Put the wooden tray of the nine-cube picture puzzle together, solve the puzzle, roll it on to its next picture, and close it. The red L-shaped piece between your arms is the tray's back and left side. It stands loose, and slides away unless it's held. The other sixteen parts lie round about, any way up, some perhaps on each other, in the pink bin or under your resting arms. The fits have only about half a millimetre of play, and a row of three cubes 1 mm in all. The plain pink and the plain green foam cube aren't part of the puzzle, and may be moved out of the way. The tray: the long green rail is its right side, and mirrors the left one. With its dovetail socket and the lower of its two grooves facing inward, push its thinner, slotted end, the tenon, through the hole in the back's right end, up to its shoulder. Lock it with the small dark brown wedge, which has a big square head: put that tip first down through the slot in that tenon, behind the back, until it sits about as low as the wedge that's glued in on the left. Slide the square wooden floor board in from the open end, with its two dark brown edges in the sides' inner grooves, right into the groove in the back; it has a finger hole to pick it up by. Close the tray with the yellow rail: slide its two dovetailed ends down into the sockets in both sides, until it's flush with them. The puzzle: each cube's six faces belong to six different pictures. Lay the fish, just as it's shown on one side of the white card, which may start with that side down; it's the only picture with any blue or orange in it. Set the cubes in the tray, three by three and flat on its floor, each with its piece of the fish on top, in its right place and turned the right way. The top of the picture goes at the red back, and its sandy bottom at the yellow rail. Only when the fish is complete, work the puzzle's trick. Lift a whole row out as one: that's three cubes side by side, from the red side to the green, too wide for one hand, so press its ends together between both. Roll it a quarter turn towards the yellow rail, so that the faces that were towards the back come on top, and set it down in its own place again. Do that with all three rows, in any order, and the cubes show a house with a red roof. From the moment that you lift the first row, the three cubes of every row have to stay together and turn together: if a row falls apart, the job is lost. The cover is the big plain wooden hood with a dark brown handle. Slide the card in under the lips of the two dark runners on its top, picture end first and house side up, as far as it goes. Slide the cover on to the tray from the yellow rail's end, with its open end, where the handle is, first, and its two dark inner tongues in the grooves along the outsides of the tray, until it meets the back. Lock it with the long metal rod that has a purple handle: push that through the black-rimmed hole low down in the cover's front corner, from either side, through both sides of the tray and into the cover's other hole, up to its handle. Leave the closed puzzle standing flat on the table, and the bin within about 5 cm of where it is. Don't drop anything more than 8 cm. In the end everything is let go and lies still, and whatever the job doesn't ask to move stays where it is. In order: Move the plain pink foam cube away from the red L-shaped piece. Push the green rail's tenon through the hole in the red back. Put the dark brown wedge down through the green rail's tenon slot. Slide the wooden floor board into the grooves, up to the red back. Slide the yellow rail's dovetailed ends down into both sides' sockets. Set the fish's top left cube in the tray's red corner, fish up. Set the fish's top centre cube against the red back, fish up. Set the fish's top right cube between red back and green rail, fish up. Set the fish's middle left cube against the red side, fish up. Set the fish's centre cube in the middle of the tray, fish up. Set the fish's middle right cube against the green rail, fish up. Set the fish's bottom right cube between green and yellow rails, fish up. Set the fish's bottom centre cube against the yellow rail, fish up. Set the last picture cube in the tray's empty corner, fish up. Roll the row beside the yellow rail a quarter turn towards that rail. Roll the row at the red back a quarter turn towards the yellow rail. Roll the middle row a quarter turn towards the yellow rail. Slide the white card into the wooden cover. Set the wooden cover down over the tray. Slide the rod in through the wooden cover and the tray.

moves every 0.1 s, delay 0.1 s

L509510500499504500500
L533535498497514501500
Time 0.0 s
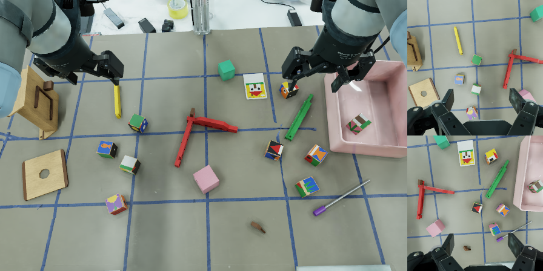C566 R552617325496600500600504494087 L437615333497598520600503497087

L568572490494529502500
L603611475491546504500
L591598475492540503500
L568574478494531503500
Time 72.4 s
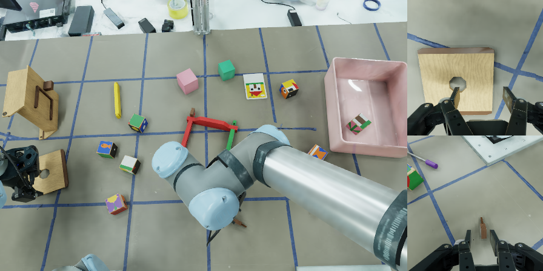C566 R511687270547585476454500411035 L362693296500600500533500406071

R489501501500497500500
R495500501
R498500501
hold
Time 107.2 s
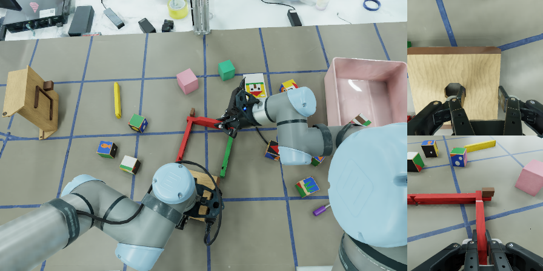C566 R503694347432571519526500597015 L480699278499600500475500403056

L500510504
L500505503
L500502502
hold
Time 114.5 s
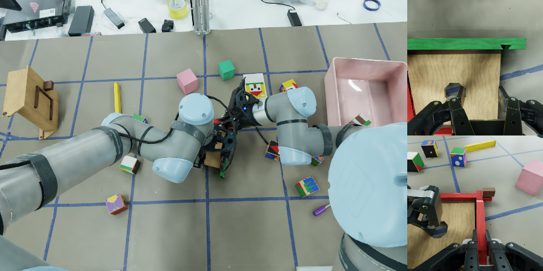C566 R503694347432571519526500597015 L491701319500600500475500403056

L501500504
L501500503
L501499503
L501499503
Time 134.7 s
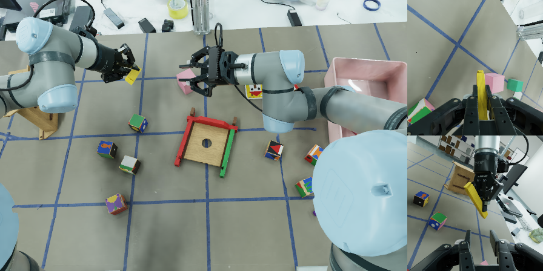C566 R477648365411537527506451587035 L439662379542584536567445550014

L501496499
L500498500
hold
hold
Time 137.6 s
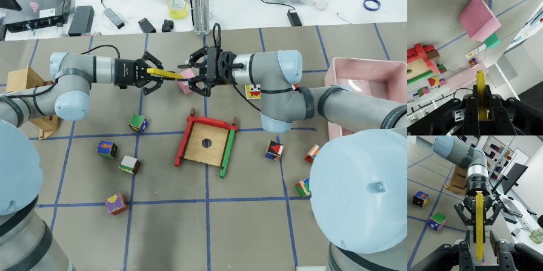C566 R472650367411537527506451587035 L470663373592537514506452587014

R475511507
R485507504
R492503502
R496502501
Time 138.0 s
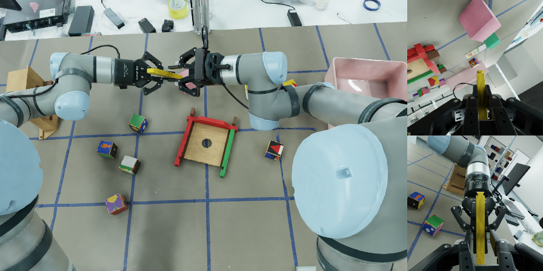C566 R468652368411536526506451587035 L470663373592537514506452587014

R498501501
hold
hold
hold
R499500500500500500465
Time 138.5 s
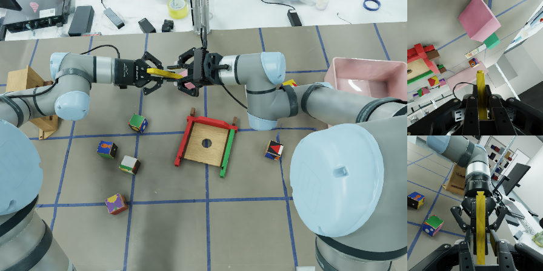C566 R467652368411536526506451587035 L470663373592537514506452587014

R499500500500500500465
R499500500500500500465
hold
R500500500500500500478
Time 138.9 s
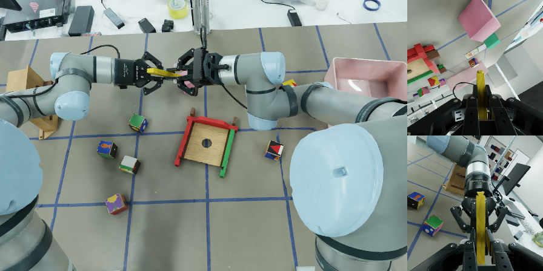C566 R467652368411536526506451587014 L470663373592537514506452587014

R500500500500500500486
R500500500500500500486
R500500500500500500486
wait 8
L500500500500500500514
L500500500500500500514
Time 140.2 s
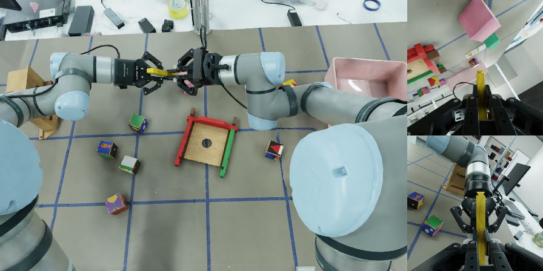C566 R467652368411536526506451587014 L470663373592537514506452587014

L500500500500500500514
L500500500500500500514
L500500500500500500511
hold
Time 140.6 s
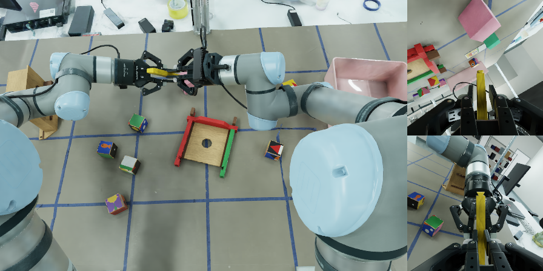C566 R467652368411536526506451587014 L470663373592537514506452587028

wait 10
L496499500
L485495499
L472490497
L460485495
L456482493
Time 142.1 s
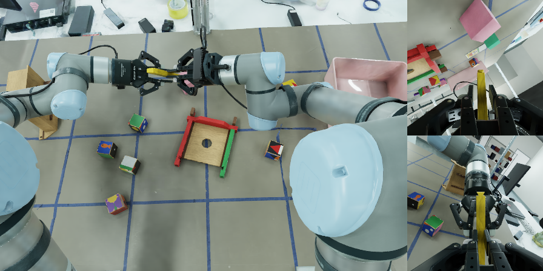C566 R467652368411536526506451587014 L466662372592536514506452588028

L461483493
L472487495
L482491497
L490495499
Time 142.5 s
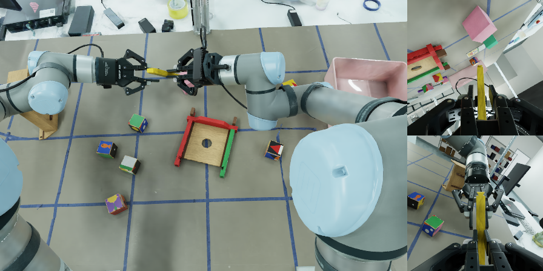C566 R467652368411536526506451587014 L457658370592536514506452588028

L495497500
L497498500
L498498501
L499499501
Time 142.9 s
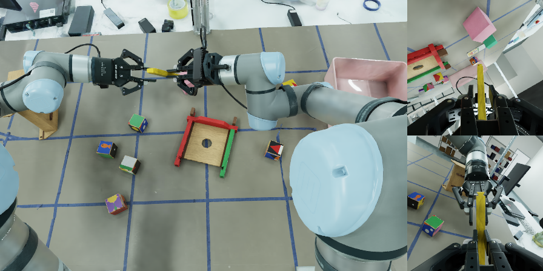C566 R467652368411536526506451587014 L457658370592536514506452588028

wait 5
L495489497
L491479493
L483460485
L476444479
L471431474
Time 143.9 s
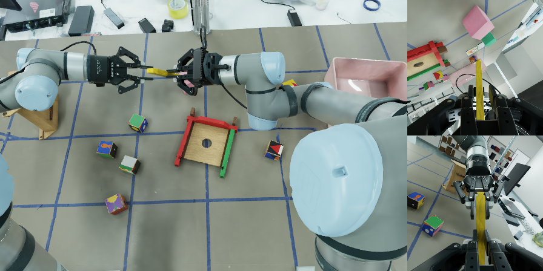C566 R467652368411536526506451587014 L453650368592537514506452587028

L468424471
L466420470
L474438476
L474437476
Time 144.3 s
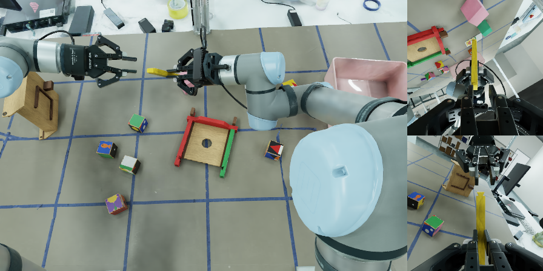C566 R467652368411536526506451587014 L446634362592537514506452587028

L482453482500500500537
L488465487500500500537
L493478492517507502537
L497488496535514505537
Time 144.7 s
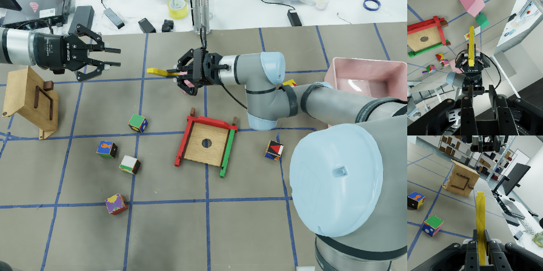C566 R467652368411536526506451587014 L442623358592537514507448585049

L498494498551520508524
L499497499562524510509
L500498499550519508500
L500499500535514506500
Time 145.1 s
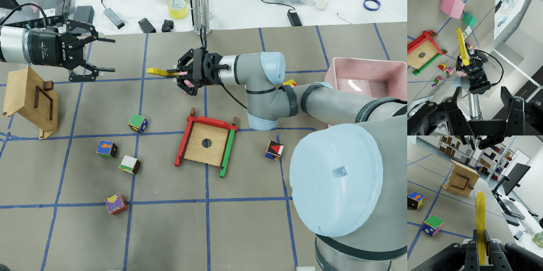C566 R467652368411536526506451587014 L441622358592537514523421557065

L500500499520508503500
L500500499510504501500
L500500499504502500500
hold
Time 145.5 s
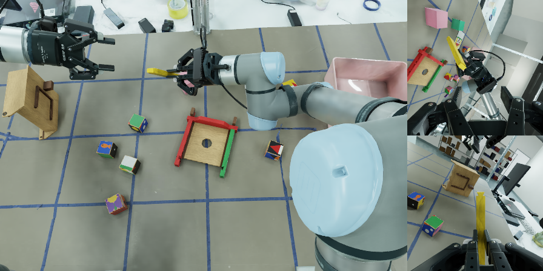C566 R467652368411536526506451587014 L441621358592537514528413541065

hold
hold
hold
L501503499501501501500
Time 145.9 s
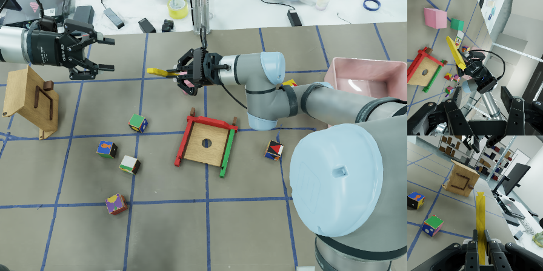C566 R467652368411536526506451587014 L441621357592536514528413541065

L504510495503504504500
L508521490507509508500
L512535482512516514500
L515550475517523519500
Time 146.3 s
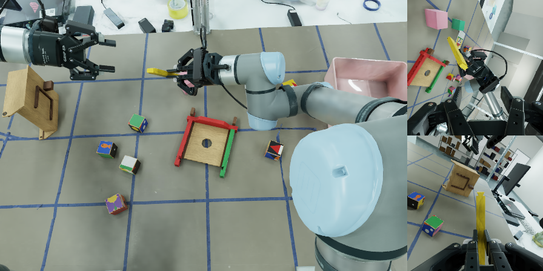C566 R467652368411536526506451587014 L443625356591541510536413534065

L515563469522530524500
L514575465526536528500
L510584463530543531500
L503590462532549533500
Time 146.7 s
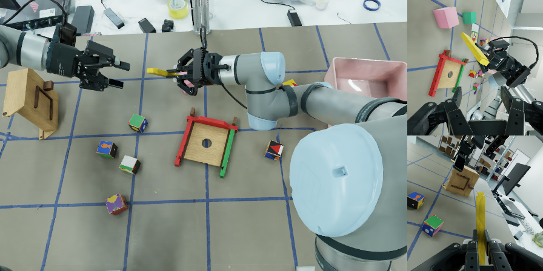C566 R467652368411536526506451587014 L446642348580560497560420502065

L496593465534555535500
L488592469534559537500
L480589475534563538500
L473582482532566539500
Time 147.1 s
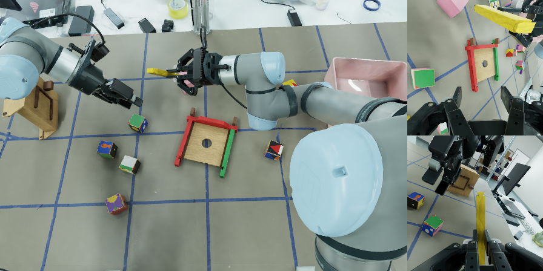C566 R467652368411536526506451587014 L444664340553583485569447450065

L467573489530567540500
L464561497527567540500
L462549503524566540500
L463536509520564540500
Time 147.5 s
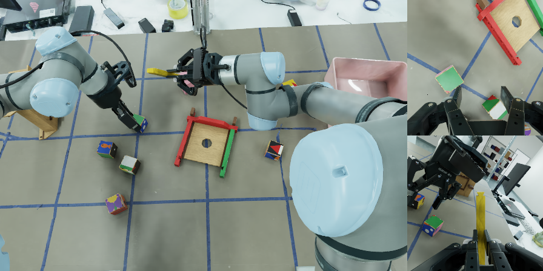C566 R467652368411536526506451587014 L437679338519597487545480413065

L465523513517560540500
L468512515514556539500
L472502515511550538500
L476495514508544535500
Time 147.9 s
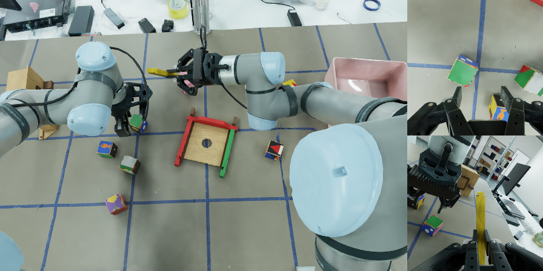C566 R467652368411536526506451587014 L428685342479598503495502400065

L481489512506537532500
L486487510504531528500
L490487507503524523500
L493490505502517517500
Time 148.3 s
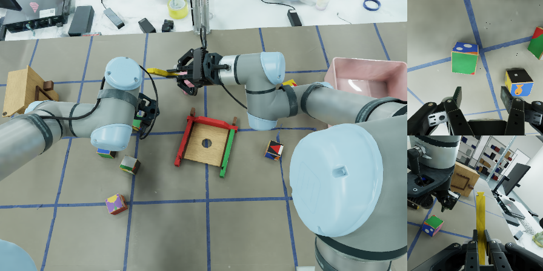C566 R467652368411536526506451587014 L424682344459590516467501406065

L496493502502511511500
L498496501501506506500
L499498500501503503500
hold
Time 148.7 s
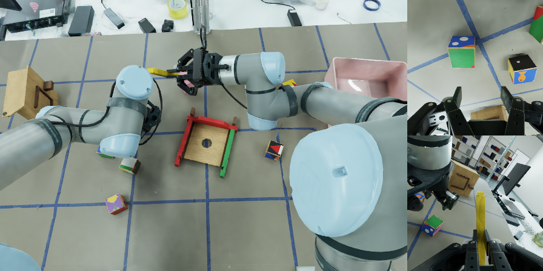C566 R467652368411536526506451587014 L423680345454587520460500408065

hold
hold
hold
R500500500519493495490
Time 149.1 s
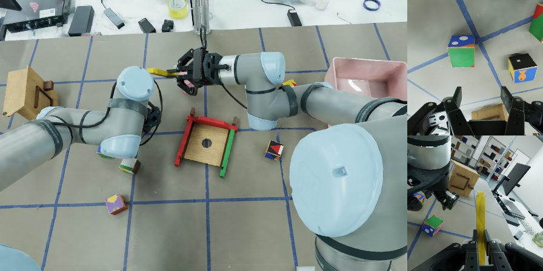C566 R467652368411536526506451587014 L423680345454586520460500408065

R500500500538485489490
R500500500556477484490
R500501500568472480490
R500501500575470478490
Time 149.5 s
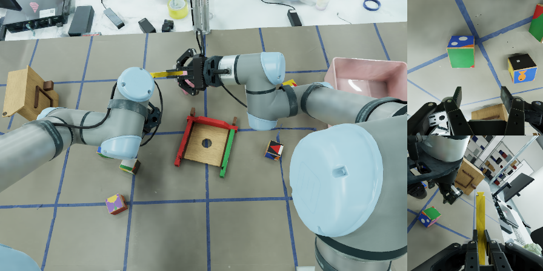C566 R467652368410536526486421560014 L423681345454586520460500408065

R500501500578469477490
R500501500579468477490
R500501500580468477490
R500502500562475482490
